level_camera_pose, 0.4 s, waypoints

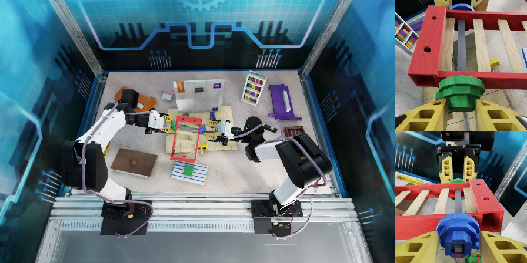R 20 759 423, -98 1 18, 16 -38 91, 32. L -131 761 449, 88 48 5, -15 37 -92, 21. Camera 942, -2 88 48, 100 2 0
R505690356402501518516462591032 L467690362588548505485537408021

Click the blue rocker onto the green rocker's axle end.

R509690355402501518516462591032 L469694367587549504491523403000
